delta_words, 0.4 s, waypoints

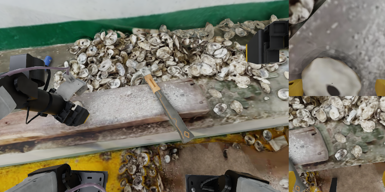R 271 242 214, 0 89 45, 100 0 0, 94. L -247 472 185, 17 96 21, 85 -4 -53, 75. Camera 545, -2 90 44, 100 2 0

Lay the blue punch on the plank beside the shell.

R right 0 L left 49 up 74 away 33 tipaway 2 ccw 6 tipleft 1 close 4
